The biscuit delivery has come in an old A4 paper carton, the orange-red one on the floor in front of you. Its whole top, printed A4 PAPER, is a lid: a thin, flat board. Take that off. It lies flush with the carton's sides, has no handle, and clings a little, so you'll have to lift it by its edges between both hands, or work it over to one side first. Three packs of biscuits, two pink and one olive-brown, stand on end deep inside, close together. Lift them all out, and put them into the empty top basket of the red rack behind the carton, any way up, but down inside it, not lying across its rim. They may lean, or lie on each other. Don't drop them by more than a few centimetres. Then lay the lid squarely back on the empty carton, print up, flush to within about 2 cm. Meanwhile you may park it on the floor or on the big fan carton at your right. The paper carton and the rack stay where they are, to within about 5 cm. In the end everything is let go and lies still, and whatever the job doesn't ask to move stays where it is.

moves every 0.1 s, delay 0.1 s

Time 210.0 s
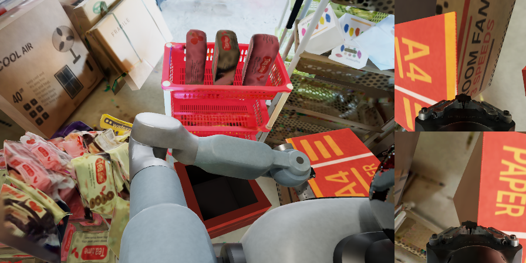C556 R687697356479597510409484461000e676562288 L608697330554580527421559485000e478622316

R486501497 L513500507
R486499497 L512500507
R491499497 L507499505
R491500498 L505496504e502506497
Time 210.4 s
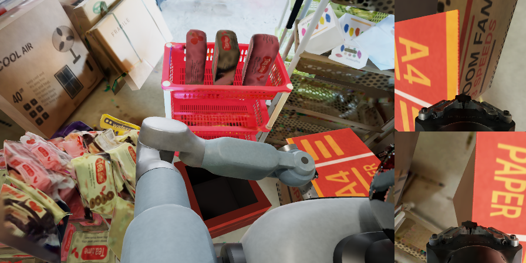C556 R685698355481597511409486462000e677562287 L611700331553580527420558484000e482624315

R490501498 L505495503e501505497
R491500498 L505494503
R491496498 L504490503
R491493498 L504486503
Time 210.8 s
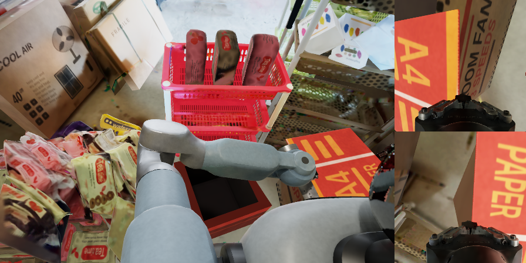C556 R685698355481598511409486462000e677561286 L611700331553581527420557484000e482625315

R490478498 L505471504
R491465498 L504459505
R491475502 L505467506e499497501
R490491501 L505484505e500504498
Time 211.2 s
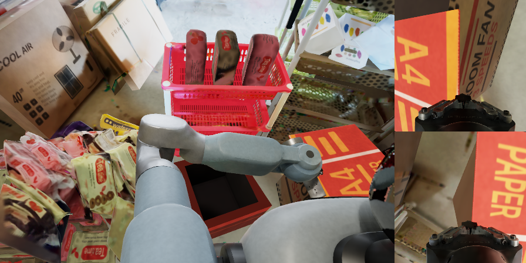C556 R685689355481598511409487462000e678557283 L611691331552581526420557484000e482623316

R490500497 L504494502
R490500498 L504494503
R490500499 L504494504
R490500499 L504494504
R490499499 L504493504
R490499499 L504493504
R490500499 L504494504
R490500499 L504494504
R490499499 L504493504
R490499499 L504493504
R490500499 L504494504
R475499499 L489493503501499500500
R460499499500499502500 L474493503500499502500
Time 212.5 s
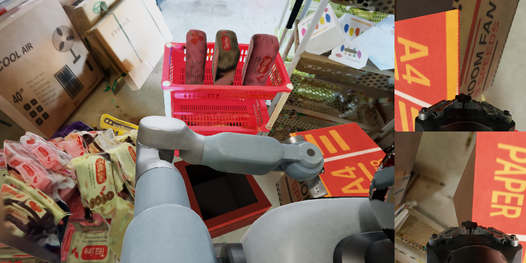C556 R684689355481598511408487462000e678556282 L611690331552581526420557484000e481623315

R453498500 L468493503500499502500
R454497500501498502500 L469493502501499502500e473497493
R453497499 L468493501500500502500e473498491
R453497499500498502500e491487509 L469493500500500502500
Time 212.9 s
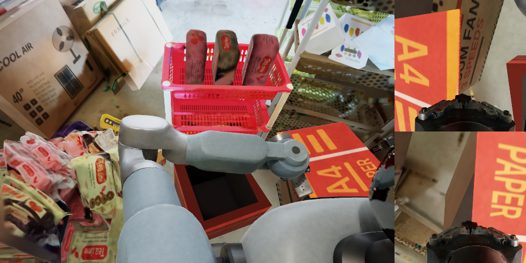C556 R671689355482598511409487461000e678554281 L596690331548584526417553482000e471621314

R453498499e487485514 L468493502500499502500
R454498498 L469493501500500502500
R455499496499498501500 L468493502500500503500
R454498497 L468493502501499503500
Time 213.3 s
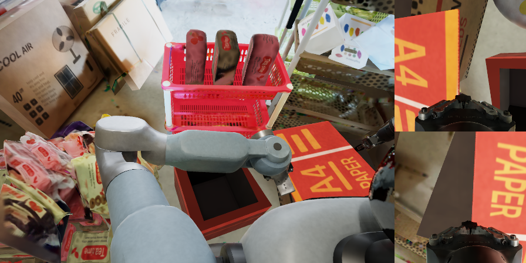C556 R656688356482598512409488461000e674550285 L582690330543587525415548480000e459619310

R454499497e484487517 L468493502501499502500e474497485
R454500496e481485519 L468494502500500502500e474498483
R456500494499498501500 L469494502500500502500
R455500493 L468493502500500502500
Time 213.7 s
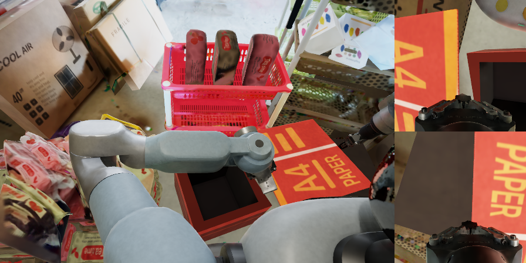C556 R641688357483598512409489460000e669546291 L567690330538589524412543479000e449616305

R454499496500498501500 L468493502500500502500
R454499496e480491518 L468493503501499503500
R454499495499498502500e478491520 L468494503501499503500e478494481
R456499494499497501500 L469494502500500502500e478495479
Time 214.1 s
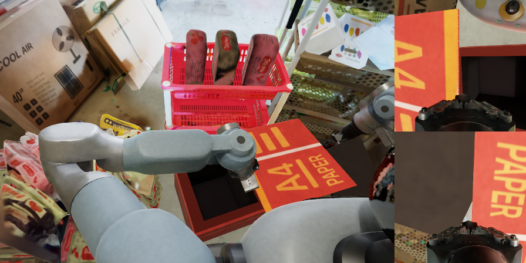C556 R626687357483598513409490459000e663543296 L552690329532592523410537478000e439612298

R455500494 L469494502500499502500
R454499495 L468494502500499502500
R455499496 L469494502501500502500
R455502496 L469497504501500503500
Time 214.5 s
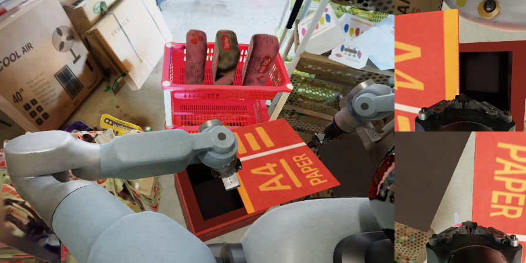C556 R611687357484598512410490458000e656542303 L537689328528594521408532476000e430608290

R456506496499498501500 L469501503500500503500
R456507494 L469503502500500503500e486497477
R458511494 L471508502500499503500e488500478
R459515495500498501500 L473512502500499503500
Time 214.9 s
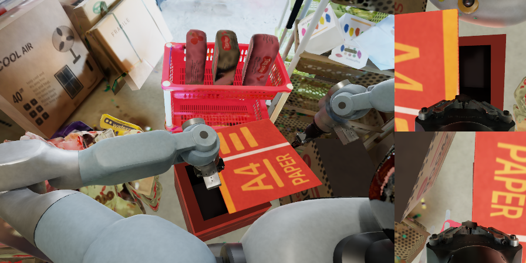C556 R597690358485598512410491457000e648544311 L522692328522595520407526475000e424605282

R463522495 L476518503500499503500
R465526495e487526519 L480524502500499503500
R470524494e491527516 L485522501499500502500
R473526495499498502500 L489525501499500502500
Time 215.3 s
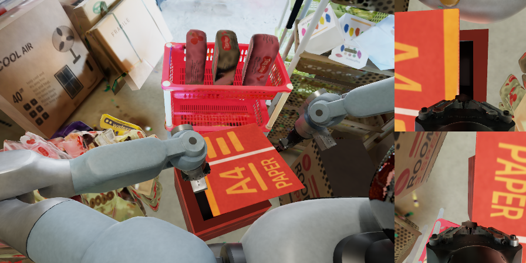C556 R586699358486598513410493456000e640551319 L511700328515597519406520474000e421606276

R476530497 L491529503500499502500e503515496
R479533495 L494531500500500502500e505518497
R481533496e492533511 L497531502500500501500
R483534498e493535510 L498532503500500501500
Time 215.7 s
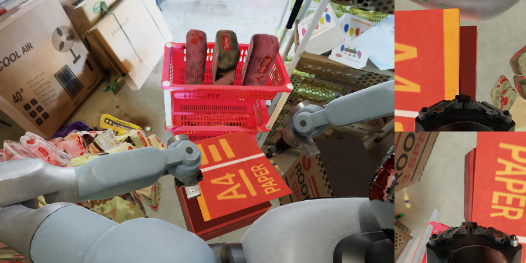C556 R581712358486598513411493455000e635562325 L505713328510598518405515473000e422610275

R482534496 L498533501499500502500
R482534496499498501500 L498533501
R482534497 L497533503500499501500
R481533497e492535504 L497533503500499502500e510521500
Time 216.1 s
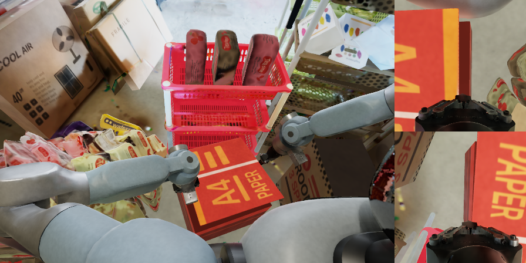C556 R578726358486598513411494454000e631575328 L502727327507598516405511472000e425616276

R485534497e495537501 L500533503e512522499
R486535496 L502533503500500500500
R488521496 L503518505
R489513497 L505512504
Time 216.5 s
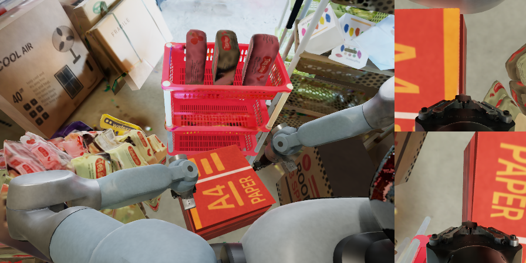C556 R575740358486598512411493454000e628588329 L500741327503599515404508471000e429622276

R490512499 L506512505
R490512496e500515498 L506511503
R490509496e502513498 L506507503
R491506497 L507505504
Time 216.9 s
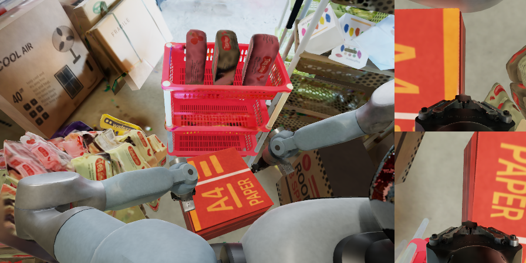C556 R575745358486598512412493454000e627592329 L499746327503599515404507472000e430625277

R492506496 L508505504
R497504498 L503502503
R502501500 L498499502
R507499502 L494497500e494499490
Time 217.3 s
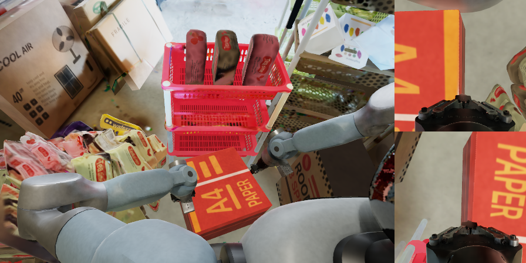C556 R574747359485598512412492454000e627595328 L499748326504599515404508472000e431625276

R511499505 L490497498e493498489
R513486506501500499514 L488486497500499500514
R511473507501500499509e520482496 L489473498500499500509
R503459504501500500535e525474494 L497458502501500500535
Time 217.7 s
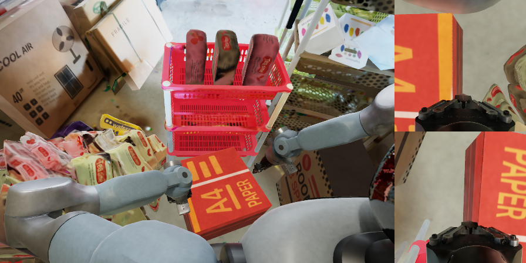C556 R578744359485598512412492453005e631592328 L496745325505599515405509471005e427623273

R495451500500500501529 L503450505501501500529
R486447496500499501540 L511447509501501500540
R484447496501500501539 L513447511502500500540e496494498
R482450493500500501540e516476492 L516448511502500499540e498497499
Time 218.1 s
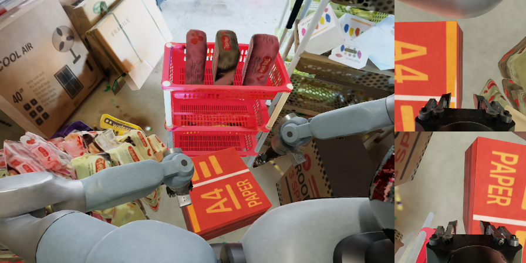C556 R577725359485598512412492454050e638580325 L497726325504599515404508472049e423616272

R484452493500499500540e516479491 L515451508501500499540
R488471496500499501532 L509470508501501500532
R494489499501499501519 L503488507502500500519
R501500499500500500507 L499499501500500500508
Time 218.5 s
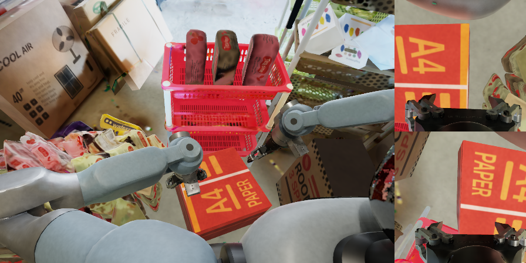C556 R572710358484598512412492453100e643573323 L502711328505599516404509472099e423615273

R501500499
L499499502
L498499502
L498499502
